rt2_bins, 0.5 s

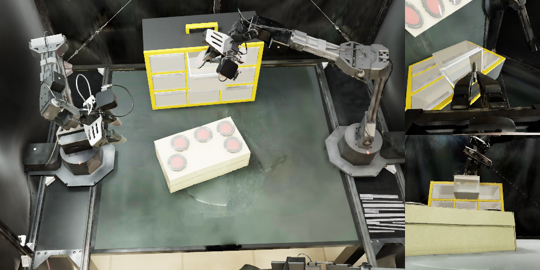R 170 49 318, 22 57 -79, 3 80 59, 11. L -56 305 265, 14 -68 -72, 97 23 -2, 61. Camera -747 101 1264, 56 -3 -83, -4 -100 0

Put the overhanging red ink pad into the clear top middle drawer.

0 141 135 100 107 129 128 255 128 128 128 128 128 128 0
